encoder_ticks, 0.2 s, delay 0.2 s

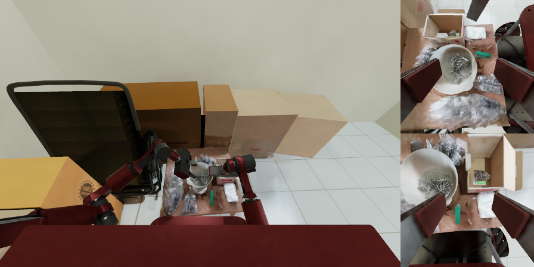R joints 116 -108 -99 -82 -17 90 13, 497 -125 203, 36 0 -93, -3 -100 -1, 63. L joints -113 -94 138 -87 -36 77 38, 509 30 228, 1 -57 -82, -100 -2 0, 73. Torso joints 270. Base. Camera 93 0 949, 71 0 -70, 0 -100 0
3371,823,920,1112,1857,3075,2196,63,766,977,3622,1058,1638,2925,2475,73,270,0,0,2048

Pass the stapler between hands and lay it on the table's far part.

3305,831,861,1165,1807,2938,2296,62,766,977,3622,1058,1638,2925,2475,72,270,0,0,2048
